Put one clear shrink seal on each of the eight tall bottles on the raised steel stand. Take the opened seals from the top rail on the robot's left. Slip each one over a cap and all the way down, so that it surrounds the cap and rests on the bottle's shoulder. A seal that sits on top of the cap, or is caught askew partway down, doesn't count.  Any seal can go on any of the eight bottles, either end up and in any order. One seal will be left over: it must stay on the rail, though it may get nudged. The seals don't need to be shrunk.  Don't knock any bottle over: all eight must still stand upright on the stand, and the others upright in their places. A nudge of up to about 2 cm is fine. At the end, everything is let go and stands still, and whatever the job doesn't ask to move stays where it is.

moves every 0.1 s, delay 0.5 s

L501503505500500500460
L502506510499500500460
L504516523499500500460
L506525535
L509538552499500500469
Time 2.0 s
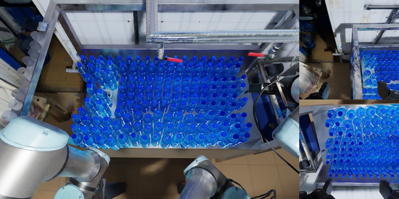C566 R594640322504588548400502505087 L366565327500587550600501498088

L511548565498500500484
L513557575
L515564580
L516568582
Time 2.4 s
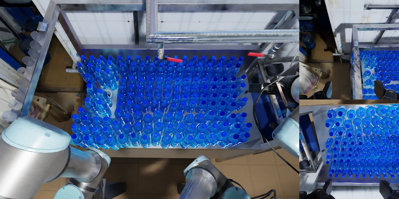C566 R594640322504588548400502505087 L366567329500587549600501498071

L516571582499500500500
L516575580
L515578579498500499500
L514581575
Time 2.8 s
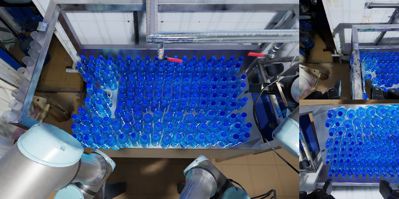C566 R594640322504588548400502505087 L368577343500588548600501498048

L514583572
L512585565498500500500
L511585559
L509579546
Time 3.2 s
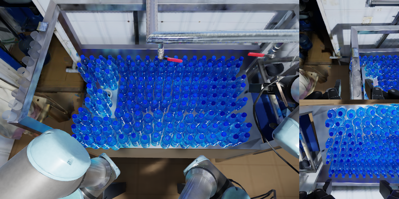C566 R594640322504588548400502505087 L372593363500588547600501498048

L507572536498500500500
L505557523
L503544514
L502529508
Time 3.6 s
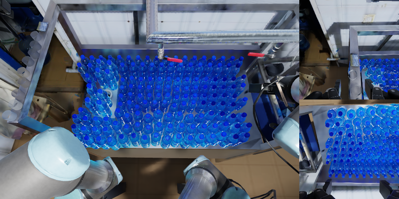C566 R594640322504588548400502505087 L375613380500589546600500498048

L501518504
L500510502
L500505501
L500503500
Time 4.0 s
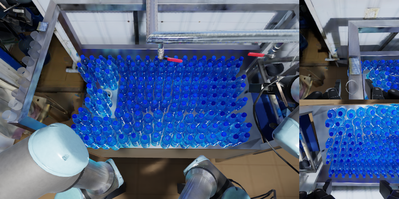C566 R594640322504588548400502505087 L377630390500589545600501498048

hold
hold
hold
L500498500
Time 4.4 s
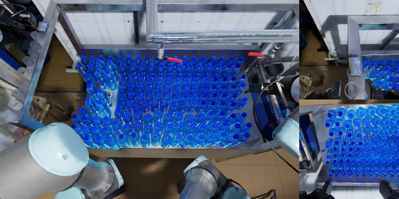C566 R594640322504588548400502505087 L377635391500589545600500498048

L500498500
L500498500
L500498500
L500498500
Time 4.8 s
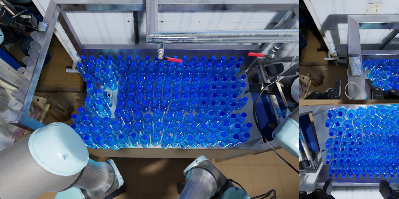C566 R594640322504588548400502505087 L377636391500590545600500498048

L500498500
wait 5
L500505498
L500510496
L500514495
L501517494
L500521495
L500524496
L500524498
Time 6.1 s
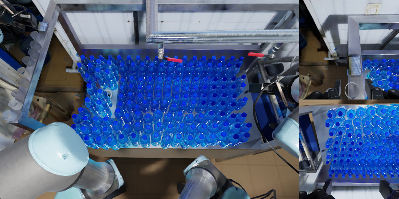C566 R594640322504588548400502505087 L377636391500590545600500498048

L500522499
L500516499500500500460
L500510499500500500460
L500505499500500500460
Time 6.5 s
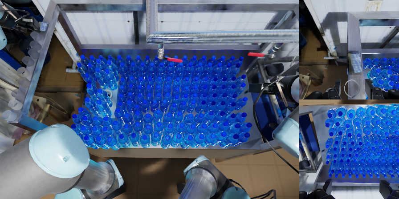C566 R594640322504588548400502505087 L377640390500590544600500498048

L500502499
L500501499500500500463
L500501499500500500466
L500501499499500500466
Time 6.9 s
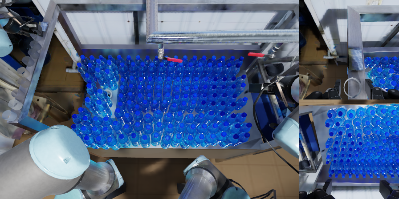C566 R594640322504588548400502505087 L377645390500590544600500498048

L500501500499500500466
hold
L500494500
L500487500
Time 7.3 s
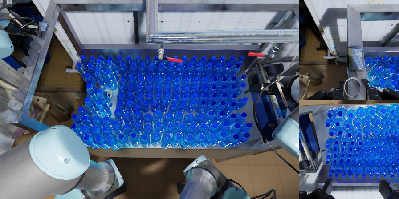C566 R594640322504588548400502505087 L377646390500590545600501498035

L505474502500499500490
L509461504500498500490
L529462509500494500490
L548465514500490500490
L569486519500485500490
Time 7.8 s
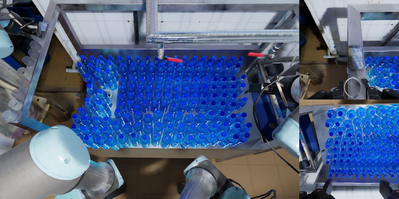C566 R594640322504588548400502505087 L377645389500590544600500498035

L584506523500481500490
L588531525501479500490
L588551525501478500490
L580569524501479500490
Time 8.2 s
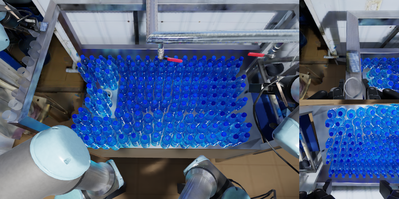C566 R594640322504588548400502505087 L380638390499590544600500500035

L573581523501479500490
L562592522500481500490
L554599522500481500490
L541605522500483500490
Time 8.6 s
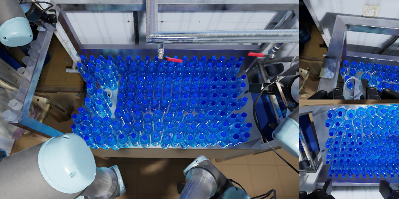C566 R594640322504588548400502505087 L398638395493590543599500514035

L532609522500483500490
L517609522500485500490
L506608522500486500490
L495596520500489500490
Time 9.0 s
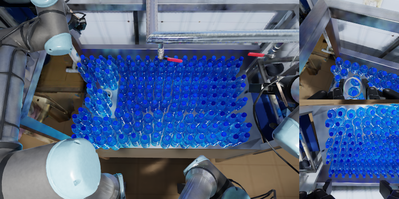C566 R594640322504588548400502505087 L415656401486590542595500531035

L488584518500491500490
L487564513500494500490
L488548509500496500490
L491531505
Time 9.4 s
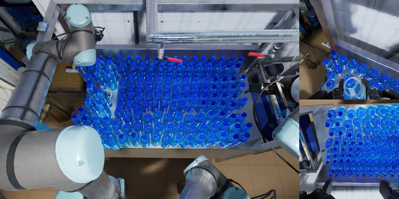C566 R594640322504588548400502505087 L423682407480590539590500544035

L495519503
L497510502
L498506501
L499503501
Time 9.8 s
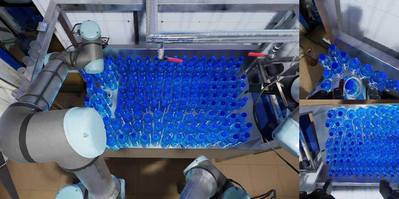C566 R594640322504588548400502505087 L422702411477590538586500551035

hold
hold
hold
hold
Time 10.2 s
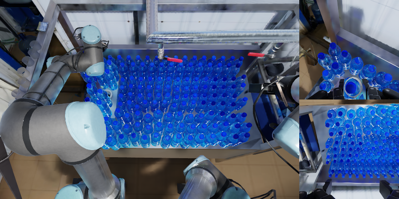C566 R594640322504588548400502505087 L420708412477590537585500553035

hold
L500502499
L500506499
L500509498
L500513498
L500514498
L499514499
L500515499
L500516500
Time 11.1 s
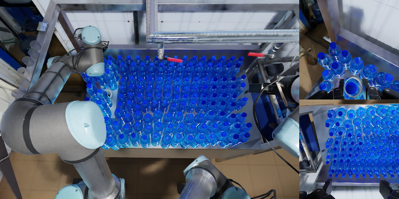C566 R594640322504588548400502505087 L420709412477590537585500553035

L500518500
L500520500
L500520500
L500519500
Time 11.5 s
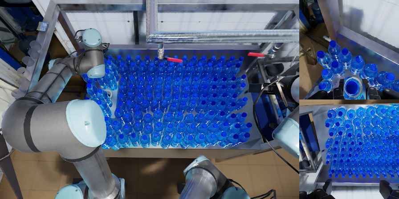C566 R594640322504588548400502505087 L420712412477590537585500553035

L500514500
L500510500
L500506499
L500503499
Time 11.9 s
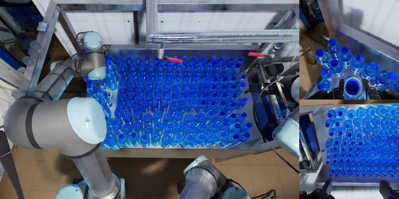C566 R594640322504588548400502505087 L420717412477590537585500553035

hold
hold
hold
hold
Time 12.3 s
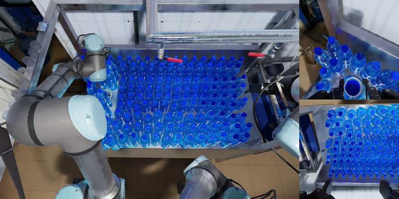C566 R594640322504588548400502505087 L420720412477590537585500553035

L500500500500500500514
L500500500500500500513
L500493500500500500513
L500487500500500500513
L503468499500500500513
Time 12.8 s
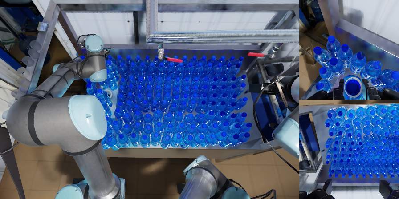C566 R594640322504588548400502505087 L420720411477590537585500553035

L505450498
L512430489
L518415481501502500500
L515402473501505500500
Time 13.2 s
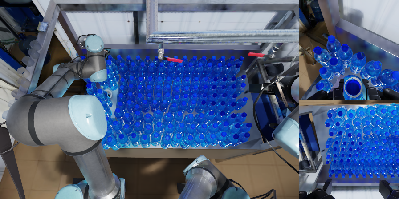C566 R594640322504588548400502505087 L420720411477590537585500553042

L510395467501508500500
L499391465500512500500
L489390464500515500500
L477391464500518500500
